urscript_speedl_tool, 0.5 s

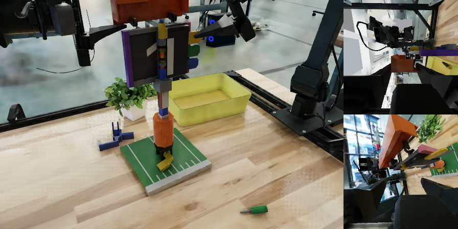R 28 98 460, -85 52 -1, 52 85 7, 76. L -95 95 486, 96 1 29, 0 100 -3, 51. Camera 452, 0 55 83, 100 0 0

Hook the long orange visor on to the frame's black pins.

speedl(in_tool([0.000, 0.000, 0.000, 0.00, 0.00, 0.00]), a=5) # right
rq_move(11) # right
speedl(in_tool([-0.001, 0.016, 0.000, 0.00, 0.00, 0.00]), a=5) # left
rq_move(223) # left
